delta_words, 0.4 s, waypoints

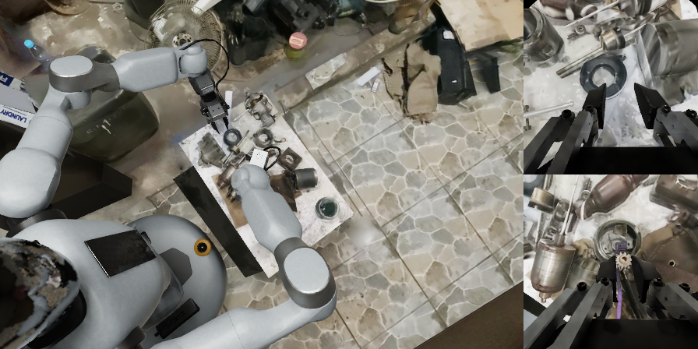R 6 1209 248, 8 97 24, 96 0 -30, 19. L -126 1233 429, 25 82 -52, -90 0 -44, 35. Camera 1288, 2 98 21, 100 -2 0

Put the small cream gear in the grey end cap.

R right 12 down 17 away 38 tipaway 0 close 12 L right 0 tipaway 0 close 1
